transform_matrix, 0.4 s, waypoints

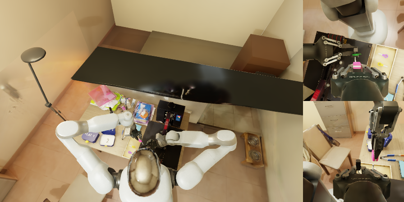R 258 39 251, -3 78 -62, 98 -9 -16, 14. L 311 52 286, -19 -28 -94, 5 95 -30, 24. Camera -101 -20 1455, 56 -2 -83, -2 -100 1
right matrix: 0.182 0.983 -0.034 0.258 0.616 -0.087 0.783 0.039 0.766 -0.164 -0.621 0.251; gripper: 0.014
left matrix: -0.981 0.054 -0.187 0.311 0.106 0.954 -0.282 0.052 0.163 -0.296 -0.941 0.286; gripper: 0.024

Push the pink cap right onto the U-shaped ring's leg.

right matrix: 0.182 0.983 -0.034 0.258 0.616 -0.087 0.783 0.039 0.766 -0.163 -0.621 0.251; gripper: 0.000
left matrix: -0.980 0.052 -0.192 0.308 0.106 0.953 -0.282 0.049 0.168 -0.297 -0.940 0.280; gripper: 0.012
